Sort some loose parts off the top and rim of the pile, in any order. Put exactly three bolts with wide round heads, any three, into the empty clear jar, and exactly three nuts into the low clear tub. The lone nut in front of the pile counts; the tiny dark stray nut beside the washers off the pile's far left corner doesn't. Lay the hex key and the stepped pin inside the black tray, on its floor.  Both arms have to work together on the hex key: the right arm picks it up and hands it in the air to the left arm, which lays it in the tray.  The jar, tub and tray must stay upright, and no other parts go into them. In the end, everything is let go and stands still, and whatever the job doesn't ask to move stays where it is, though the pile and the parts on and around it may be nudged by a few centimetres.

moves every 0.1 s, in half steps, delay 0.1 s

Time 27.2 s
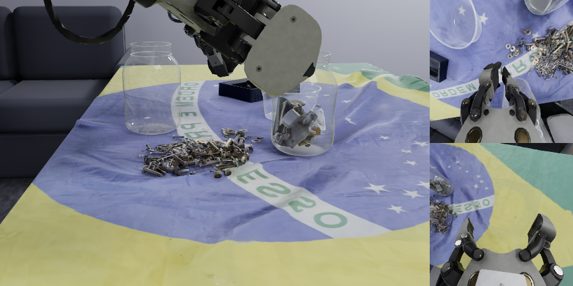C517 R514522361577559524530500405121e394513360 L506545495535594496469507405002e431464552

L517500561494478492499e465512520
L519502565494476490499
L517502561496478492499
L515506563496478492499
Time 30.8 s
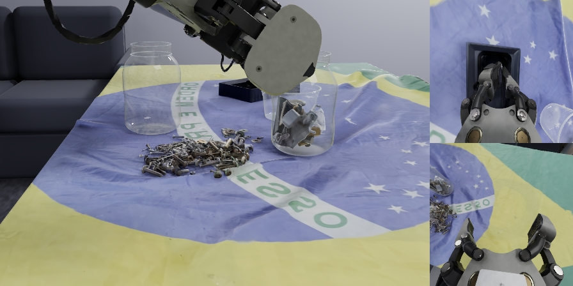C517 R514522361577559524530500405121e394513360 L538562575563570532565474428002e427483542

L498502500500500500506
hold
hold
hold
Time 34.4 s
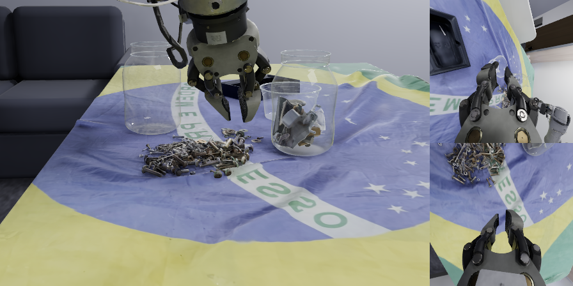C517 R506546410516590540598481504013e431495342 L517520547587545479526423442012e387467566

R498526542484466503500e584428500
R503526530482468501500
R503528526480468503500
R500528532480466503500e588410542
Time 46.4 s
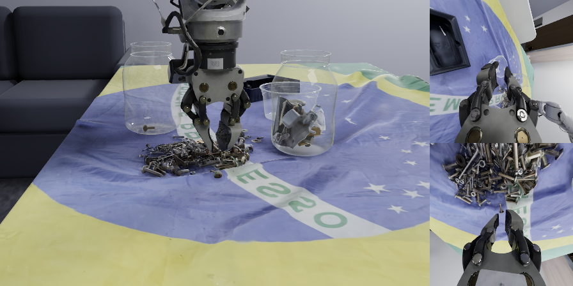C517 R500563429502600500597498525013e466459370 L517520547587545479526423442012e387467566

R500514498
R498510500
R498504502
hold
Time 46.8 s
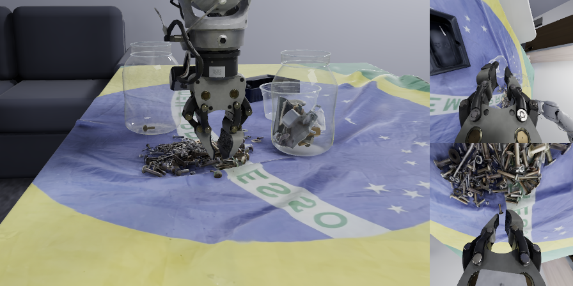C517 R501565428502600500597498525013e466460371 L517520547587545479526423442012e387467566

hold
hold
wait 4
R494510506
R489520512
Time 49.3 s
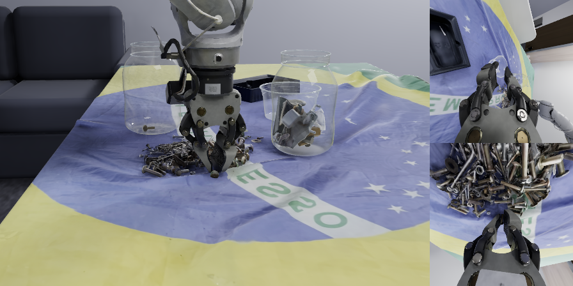C517 R499571430501600500597499526006e465464373 L517520547587545479526423442012e387467566

R504456500
R506444500
R506464500
R506486498e498502490
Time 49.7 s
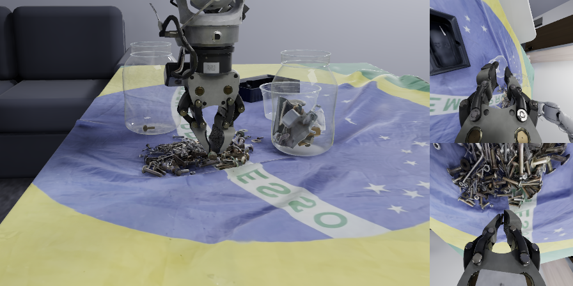C517 R498564430501600500597499526006e466460371 L517520547587545479526423442012e387467566

Re498508494
hold
hold
hold
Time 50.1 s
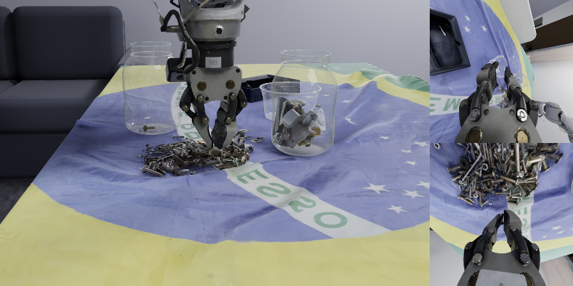C517 R499562430501600500597499525006e466460370 L517520547587545479526423442012e387467566

R494484510
R489466522
R484444547504498498495
R477434565506496498495
R468430575508494498495
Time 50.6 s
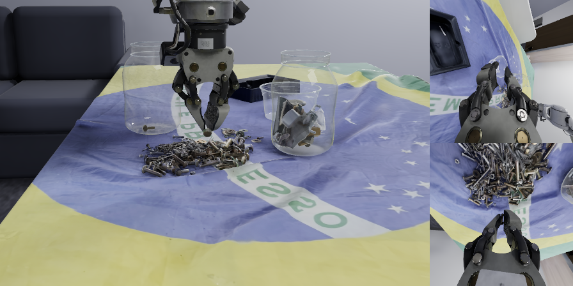C517 R496555436501600501597499526006e467457371 L517520547587545479526423442012e387467566

R468432577508494498495
R466434578506496498495e505488530
R466434580506496498495e502488538
R462438586508494498495
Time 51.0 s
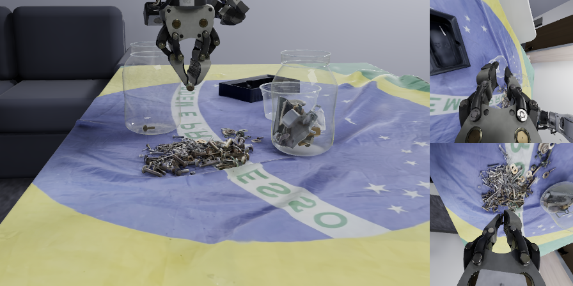C517 R489542451501600506596497528006e468453377 L517520547587545479526423442012e387467566

R464440584506494498495
R466450576506496498495
R473460567506498498495
R475468557
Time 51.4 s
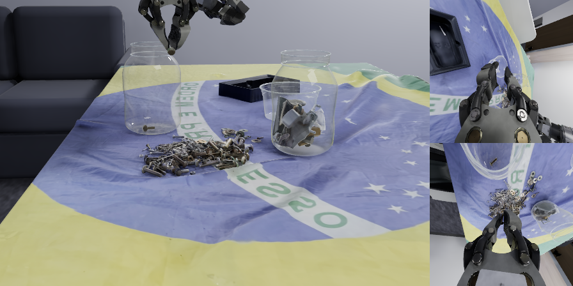C517 R481531467502599510595495531006e468450386 L517520547587545479526423442012e387467566

R475472561504498498495e496474548
R473476565504496498495e492474552
R477480561504496496495
R475494557
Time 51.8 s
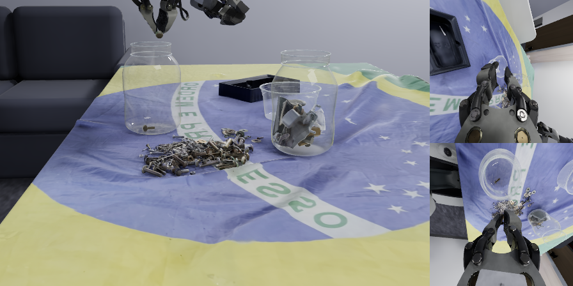C517 R476526479502599513595494532006e467447395 L517520547587545479526423442012e387467566

R478504551504498500495
R480508545
R484508535
R489506524
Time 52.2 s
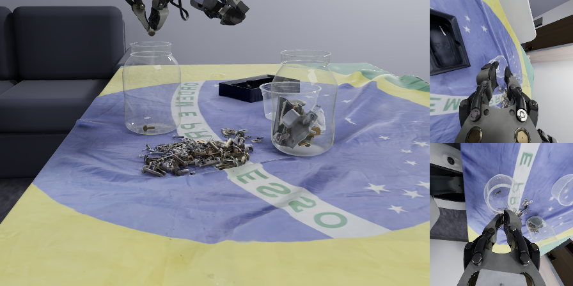C517 R472526487502599515594493533006e465447402 L517520547587545479526423442012e387467566

R495512514502500498495
R498516510
R496516506
R498514508
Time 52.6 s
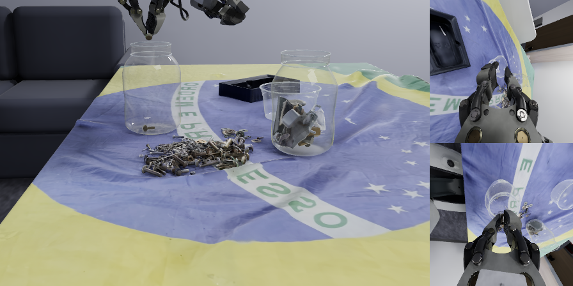C517 R470529491503599516594492533006e464449405 L517520547587545479526423442012e387467566

R500514506
R498514506
R498514506
R500510506
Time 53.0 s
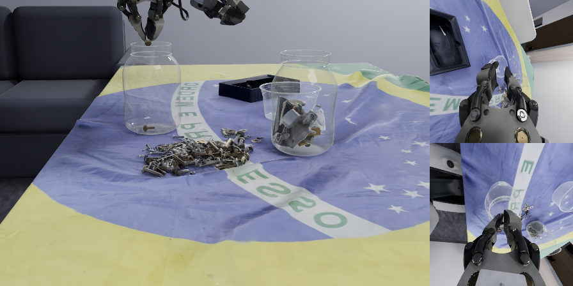C517 R470531492503599516594492533006e463450406 L517520547587545479526423442012e387467566

R500504502500500500514
R502502502500500500507
hold
hold
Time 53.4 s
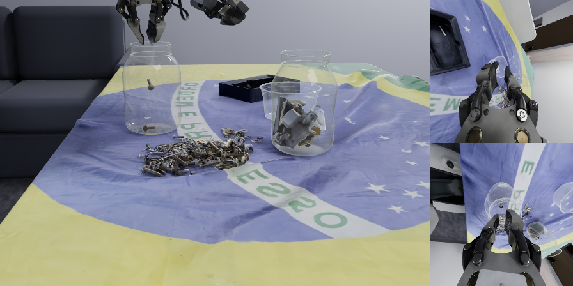C517 R470532492502599516594492533013e463451407 L517520547587545479526423442012e387467566

hold
hold
hold
hold
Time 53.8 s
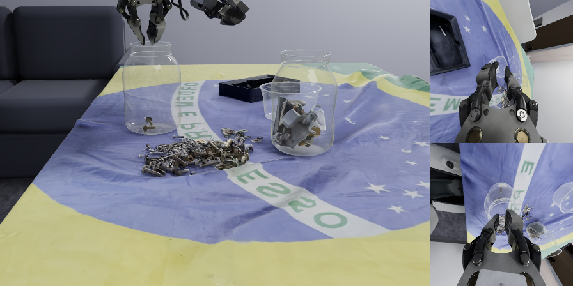C517 R470532492502599516594492533013e463451407 L517520547587545479526423442012e387467566

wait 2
R503482488500502500500
R505464478500504500500
R516462457500518502500
R523470439498528502500
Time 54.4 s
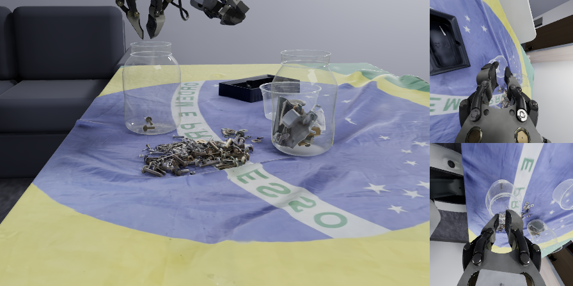C517 R470528489502599516595493530013e464449404 L517520547587545479526423442012e387467566

R521482447496522502500
R518496449498522502500
R519506439498528502500
R517508445496522502500e508482458
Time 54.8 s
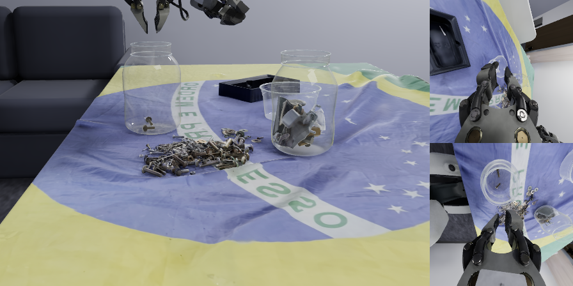C517 R474526478504599513599495512013e467447394 L517520547587545479526423442012e387467566

R517514445496522504500e506484462
R523520439496528502500
R519520447496522502500
R512526451498522502500
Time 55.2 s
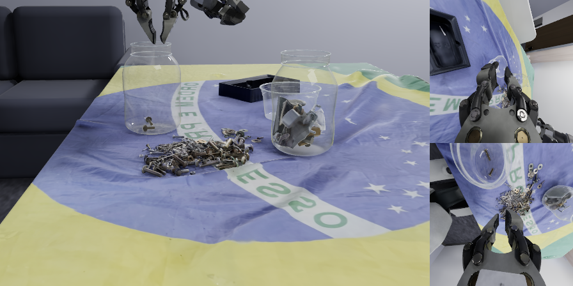C517 R477529468504599510600496496013e468446387 L517520547587545479526423442012e387467566

R513534445498528502500
R512530451496522504500
R512532453496522504500
R514538449498528504500
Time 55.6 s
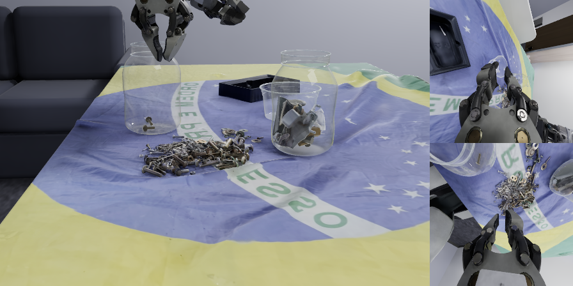C517 R481535457505600507597497478013e468449379 L517520547587545479526423442012e387467566

R510534454498524504500
R508534454496524504500e497510476
R510542450496528504500e495514474
R510536456496522502500
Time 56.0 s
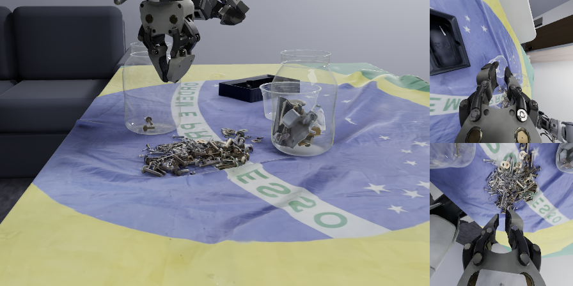C517 R483543448504600505592498460013e468452374 L517520547587545479526423442012e387467566

R512538459498524502500
R514546455498528502500
R510542456496524504500
R508538464498522504500
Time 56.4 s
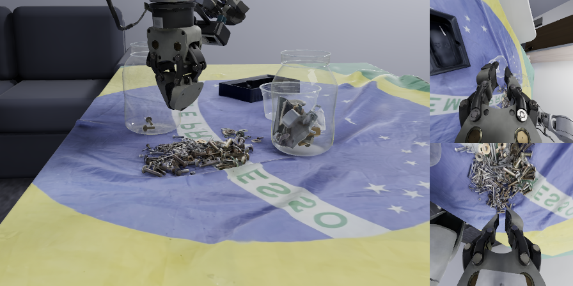C517 R486551440503600502583498445013e467456369 L517520547587545479526423442012e387467566

R510536468498522502500
R508534468498520504500
R505528476498516504500
R503516486498508502500
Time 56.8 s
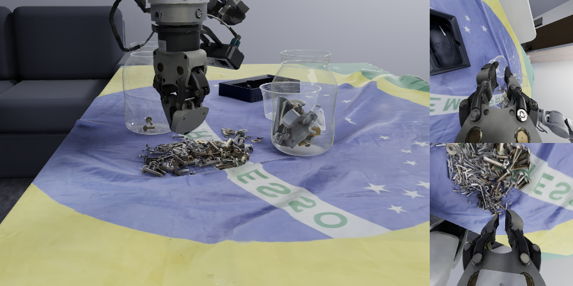C517 R488558434502600500575499434013e466460367 L517520547587545479526423442012e387467566

R500514490500504500500
R502516492e494518494
R502518490498504500500
R500514494
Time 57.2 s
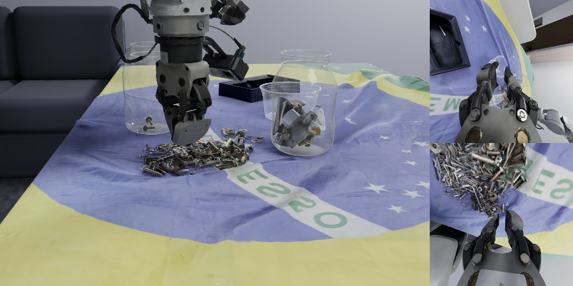C517 R488561432502600500573498432013e465462366 L517520547587545479526423442012e387467566

R500512494500504502500
R500512494
R502514494500504500500
R502510494
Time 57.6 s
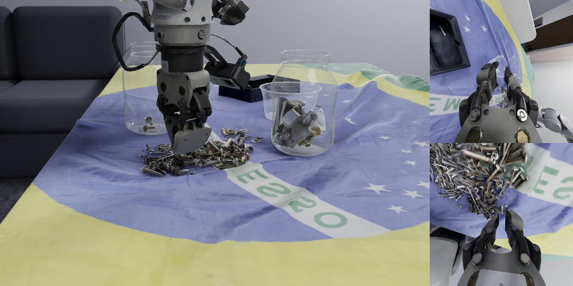C517 R488564431501600499572499430013e464464366 L517520547587545479526423442012e387467566

R500504496
hold
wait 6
R502510504500506500500
R506518506500512500500
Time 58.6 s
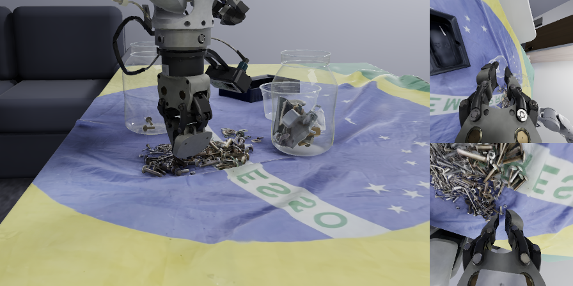C517 R489565430501600499570498429013e464465366 L517520547587545479526423442012e387467566

R502520508500508502500
R498516506
R498512504
R498510504
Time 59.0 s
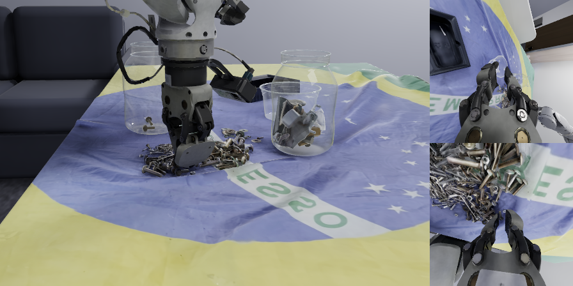C517 R489569431501600499567498426013e464467368 L517520547587545479526423442012e387467566

R498508502
R498506502
R498506502
R498506502
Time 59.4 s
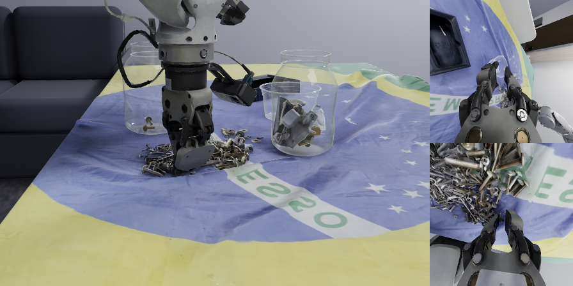C517 R489570431501600499567499425013e463468368 L517520547587545479526423442012e387467566

R498504502
hold
R498502500500500500487
R498502500500500500487
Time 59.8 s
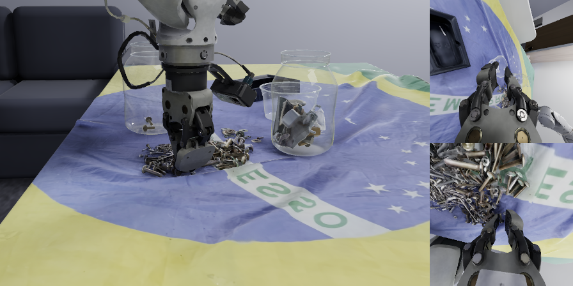C517 R489570431501600499567498425009e463468368 L517520547587545479526423442012e387467566

R496502500500500500495
hold
hold
hold
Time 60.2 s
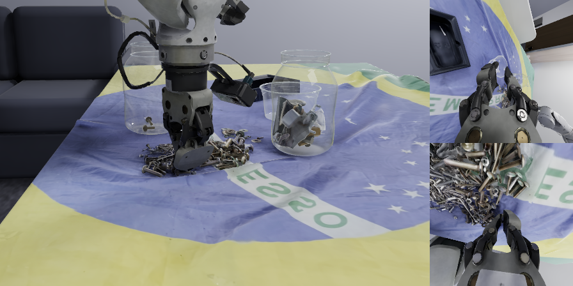C517 R490570431501600499567498425003e463468368 L517520547587545479526423442012e387467566

R498490500
R498478500
R500458500
R504444500
R506460502
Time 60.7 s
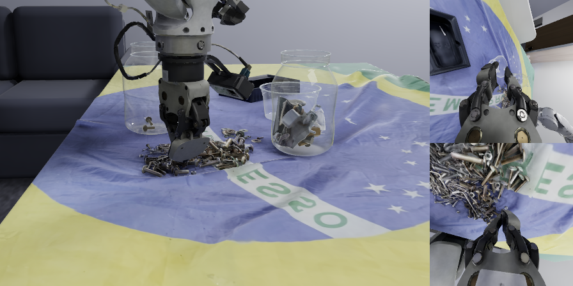C517 R488567431500600498567498426000e464466367 L517520547587545479526423442012e387467566

R500500500
R500500500
R502494500
R506490502
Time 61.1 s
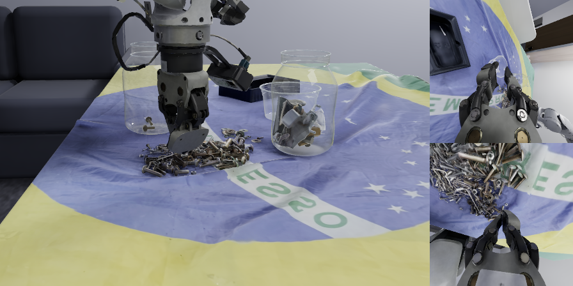C517 R488564431501600499567499426000e464465366 L517520547587545479526423442012e387467566

R504494502
R502494500
R502494502
R502500498504504494514
R502506494508510490513
R498510492508510492509
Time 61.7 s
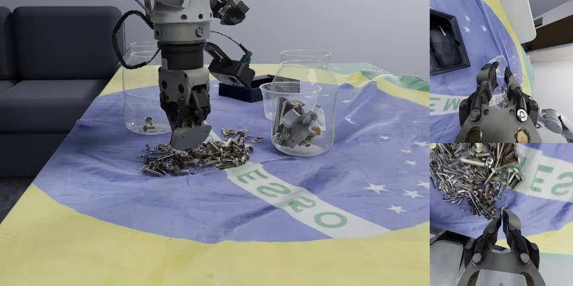C517 R489563431504600501565498424006e464465365 L517520547587545479526423442012e387467566

R496506494504504496500
hold
hold
hold
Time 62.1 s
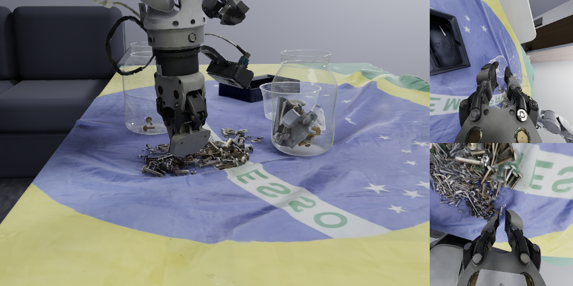C517 R489564430506600503563498422011e463466361 L517520547587545479526423442012e387467566

hold
R502504500498516502513
R504508498498530504513
R502510500498534506508
R502510498498534506500
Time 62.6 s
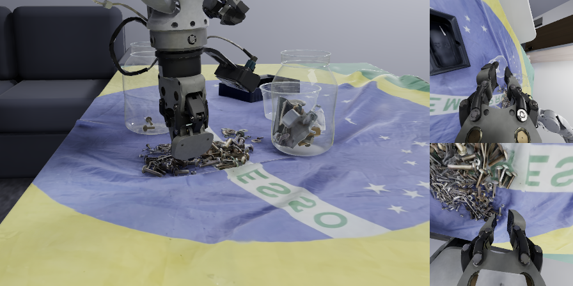C517 R489565430505600501551498414023e462468362 L517520547587545479526423442012e387467566

R502510500498532506500
R502510500498534506500
R500512502500520504500
R500516502
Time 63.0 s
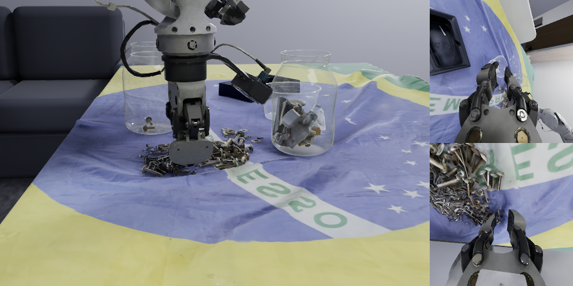C517 R489567429501600498530498405024e461471364 L517520547587545479526423442012e387467566

R500516502
R500512502
R498508502
R500506500
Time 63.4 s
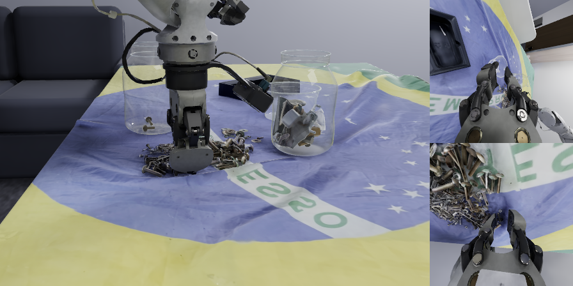C517 R489569429501600499529498404024e461473364 L517520547587545479526423442012e387467566

R500506500
R500506500
R500504502
hold
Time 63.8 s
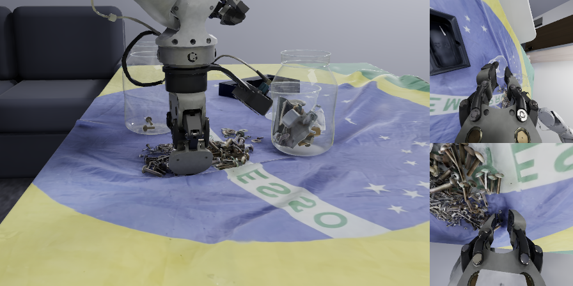C517 R489570429501600499529499404024e460474365 L517520547587545479526423442012e387467566

R500500502500500500476
R500500500500500500476
R500500500500500500488
hold
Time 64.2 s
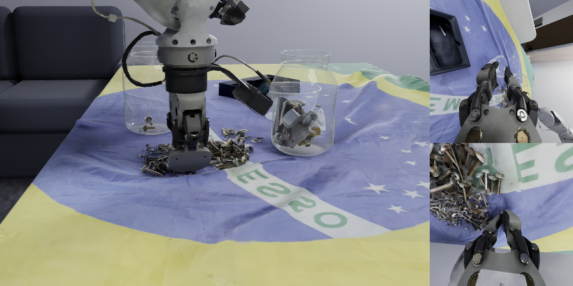C517 R489570429501600499529499404004e460474365 L517520547587545479526423442012e387467566

hold
hold
R500488500
R500476500
R502458500
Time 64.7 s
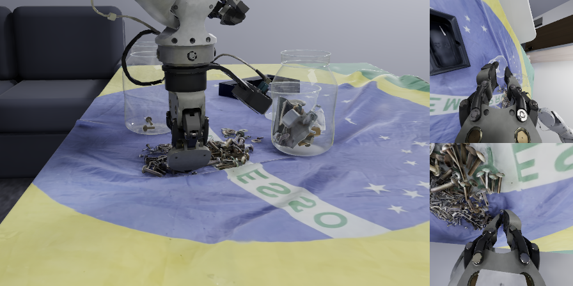C517 R489569429501600499529498404004e461473364 L517520547587545479526423442012e387467566

R502446500
R504462500
R504486500
hold
